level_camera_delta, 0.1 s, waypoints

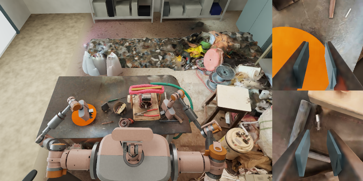R 210 1301 621, -13 99 -4, -34 -1 94, 21. L -414 1223 590, 20 98 5, 24 0 -97, 20. Camera 1345, -2 82 57, 100 3 0

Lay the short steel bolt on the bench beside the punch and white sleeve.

R500515500500500500501 L500500500500500500499
